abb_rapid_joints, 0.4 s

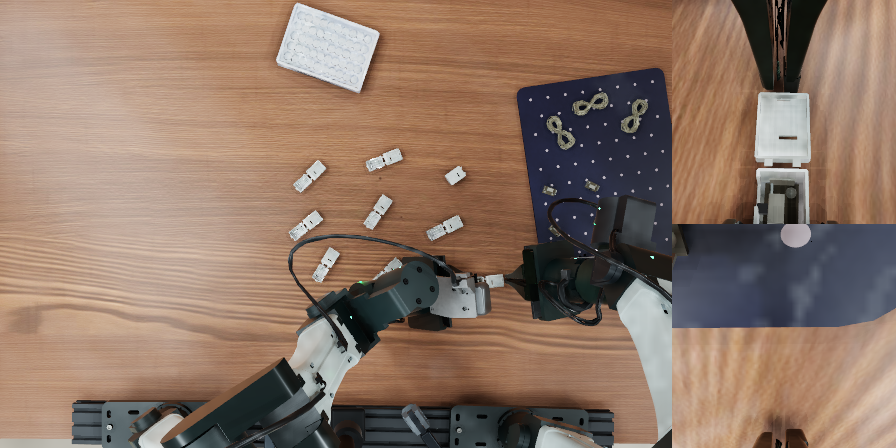R joints -13 97 46 -50 -22 66, 220 -237 16, -7 43 -90, -99 -15 1, 5. L joints -56 120 46 38 24 15, 210 -166 14, 10 -82 -56, -99 -12 1, 15. Camera 294 17 894, 0 1 -100, 2 -100 -1
T_ROB_R: MoveAbsJ [-12.9,97.0,46.2,-49.7,-21.6,66.0], vmax, fine, tool0;
T_ROB_R: g_MoveTo 5.0;
T_ROB_L: MoveAbsJ [-56.1,119.7,46.0,37.7,23.5,15.1], vmax, fine, tool0;
T_ROB_L: g_MoveTo 14.5;

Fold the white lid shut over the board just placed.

T_ROB_R: MoveAbsJ [-11.0,95.6,45.0,-48.2,-22.4,67.7], vmax, fine, tool0;
T_ROB_R: g_MoveTo 4.0;
T_ROB_L: g_MoveTo 5.1;
